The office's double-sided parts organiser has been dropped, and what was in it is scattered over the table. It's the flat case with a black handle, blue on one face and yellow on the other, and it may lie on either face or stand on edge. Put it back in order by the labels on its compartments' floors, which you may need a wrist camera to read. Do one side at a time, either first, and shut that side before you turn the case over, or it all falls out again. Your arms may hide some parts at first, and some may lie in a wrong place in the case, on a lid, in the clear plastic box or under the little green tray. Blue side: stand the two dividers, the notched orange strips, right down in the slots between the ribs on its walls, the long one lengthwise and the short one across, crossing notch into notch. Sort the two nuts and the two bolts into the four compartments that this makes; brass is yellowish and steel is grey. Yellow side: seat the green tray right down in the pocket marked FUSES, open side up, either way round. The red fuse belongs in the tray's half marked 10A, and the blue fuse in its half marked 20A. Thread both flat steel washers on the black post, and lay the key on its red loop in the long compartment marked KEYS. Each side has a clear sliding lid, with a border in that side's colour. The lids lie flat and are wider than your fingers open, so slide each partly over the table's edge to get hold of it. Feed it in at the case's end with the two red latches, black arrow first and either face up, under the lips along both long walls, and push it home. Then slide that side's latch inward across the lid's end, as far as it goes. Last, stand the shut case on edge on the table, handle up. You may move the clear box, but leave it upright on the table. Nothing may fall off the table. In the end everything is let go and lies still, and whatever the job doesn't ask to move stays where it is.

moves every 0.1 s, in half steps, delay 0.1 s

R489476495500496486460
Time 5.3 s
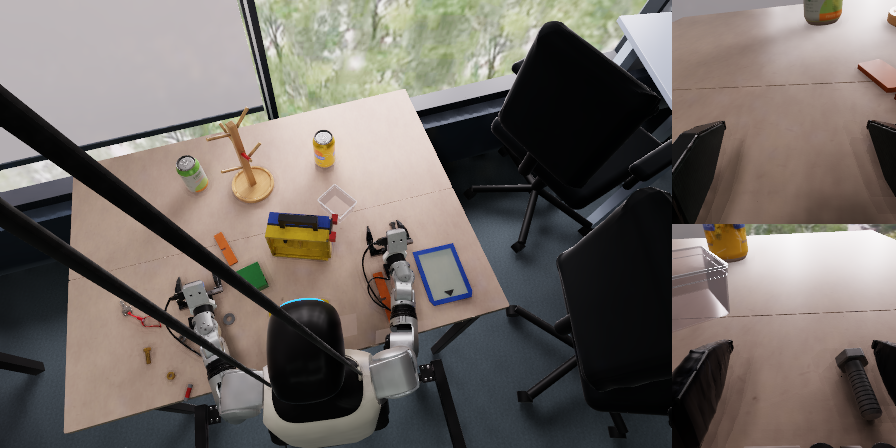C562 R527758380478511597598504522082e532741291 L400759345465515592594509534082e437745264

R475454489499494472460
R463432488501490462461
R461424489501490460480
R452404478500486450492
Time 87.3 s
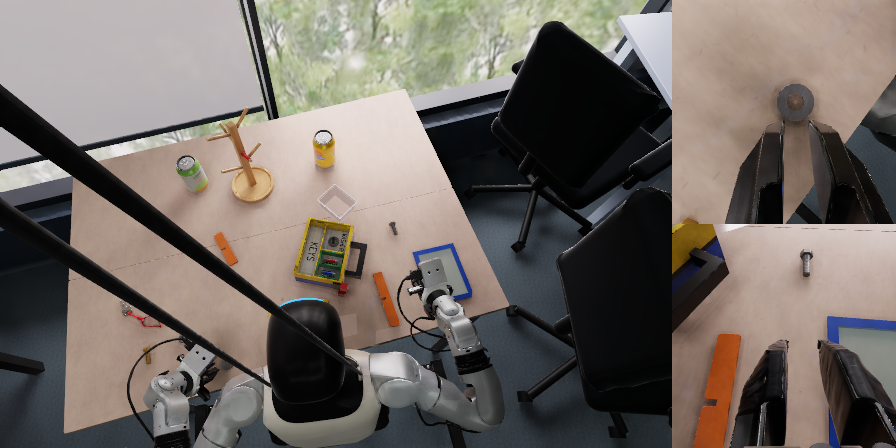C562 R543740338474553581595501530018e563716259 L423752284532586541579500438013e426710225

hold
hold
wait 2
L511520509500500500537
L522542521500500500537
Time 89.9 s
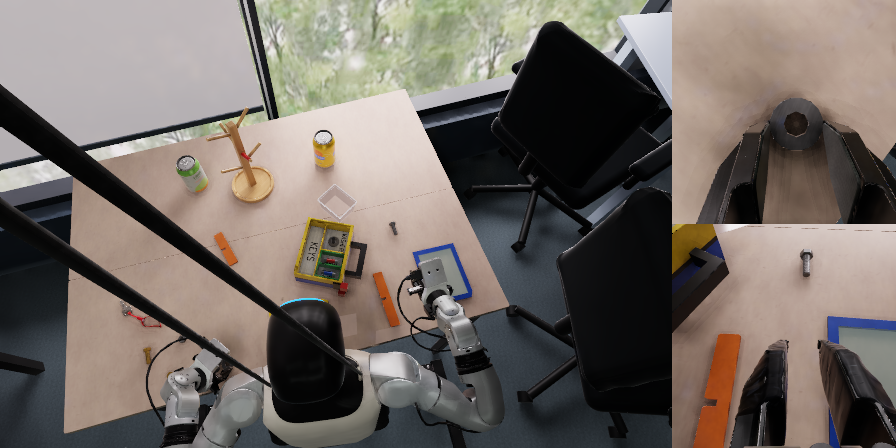C562 R543740338474553581595501530018e563716259 L426763288532586541579500438030e425715228

L509454543515490490490
L518470573526482483490
L525484612536470472490
L531488629537462464490
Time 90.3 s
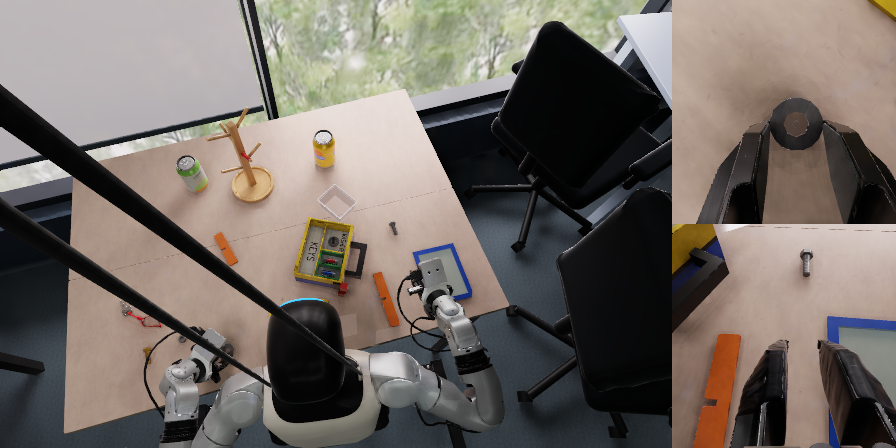C562 R543740338474553581595501530018e563716259 L428757297534578553583502444030e424720232

L536488637531458461490
L538490633521458462490
L543488632510460465490e523574630
L547488630504462468490e538560641
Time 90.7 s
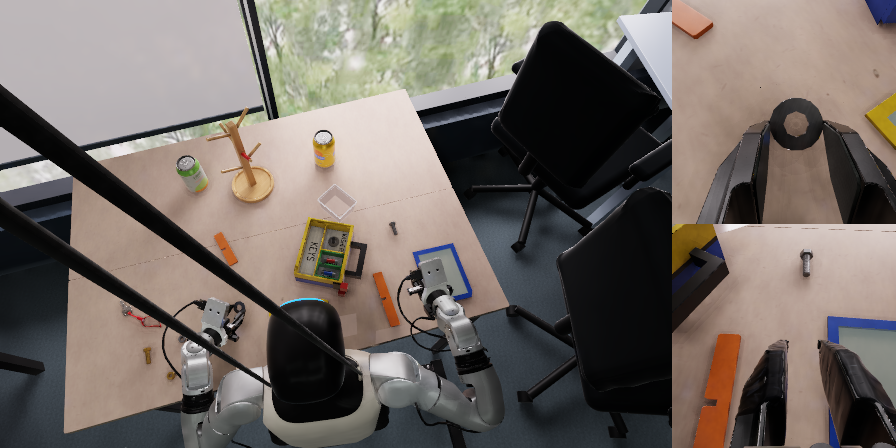C562 R543740338474553581595501530018e563716259 L434753323532556576594492467030e427736249

L553488627497464475490
L558486626492466481490
L564478620485466488490
L564472618483466494490
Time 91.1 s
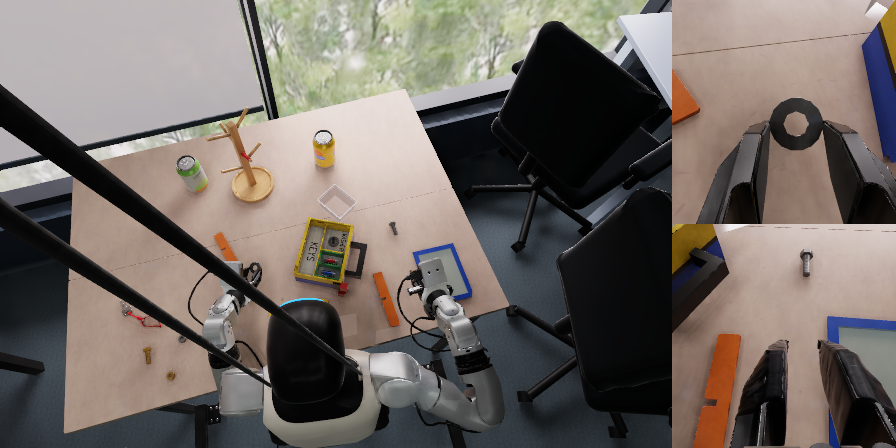C562 R543740338474553581595501530018e563716259 L443748347522550584596476489030e438743276

L576466608478468497490
L582460602476468501490
L603462583469470504490
L613464568465470510490
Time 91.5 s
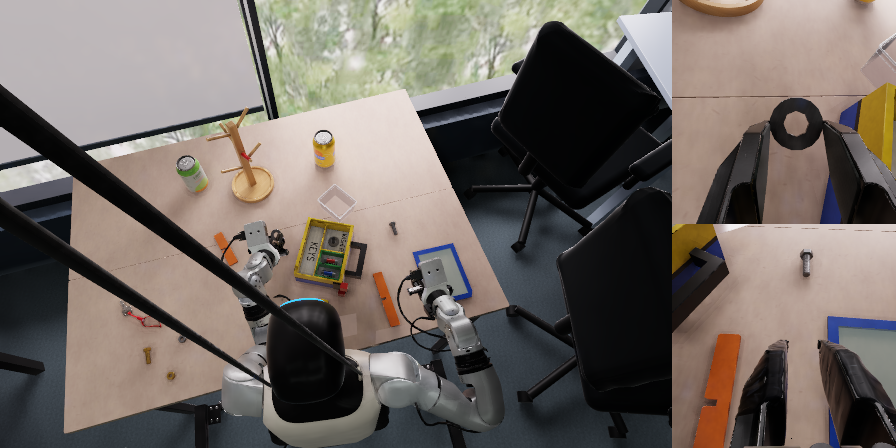C562 R543740338474553581595501530018e563716259 L457742366507560580595471513030e459733298

L627484529458478515490
L633502502453484521490
L606520476461492522490
L581522465471498521490
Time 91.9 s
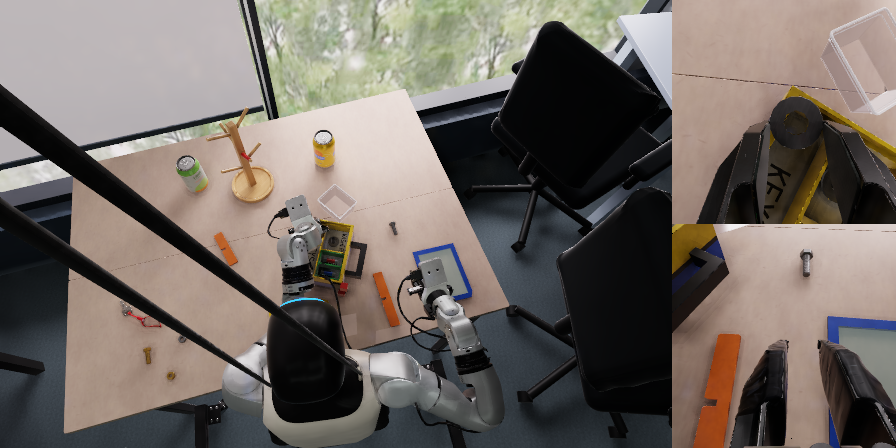C562 R543740338474553581595501530018e563716259 L480740371494579561594483530030e476714305

L559520463480502520490
L556506468483502520490
L538494484492502513490
L523488497501502506490
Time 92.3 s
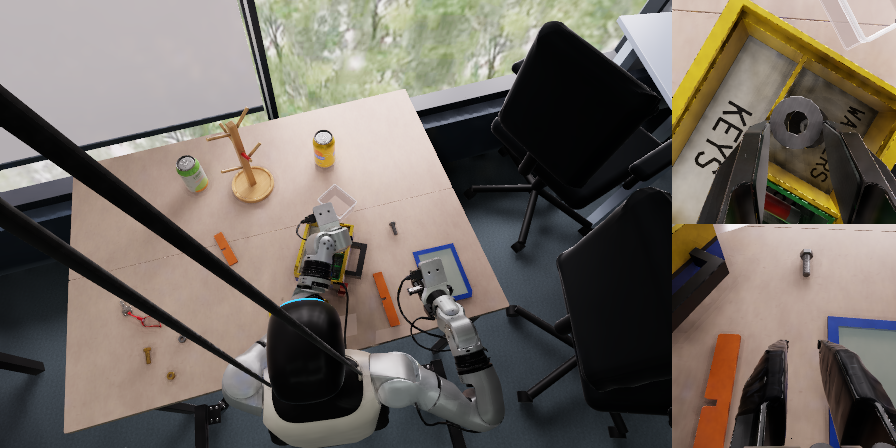C562 R543740338474553581595501530018e563716259 L491747363486588546595499531030e479708305

L505482507506502503490
L503480506508502503490
L503482506506502503490
L501480508508502503490
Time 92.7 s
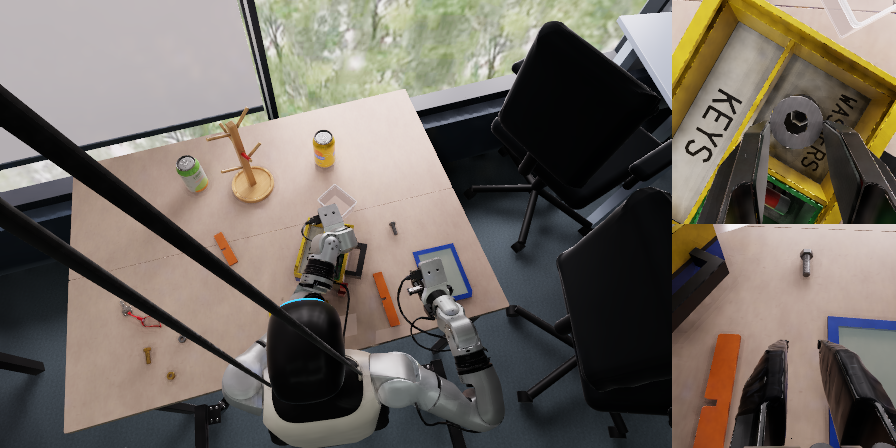C562 R543740338474553581595501530018e563716259 L492747363485588545595500532030e479707305

L501482508506502503490
L499484508506502503490
L501490506
L500494504
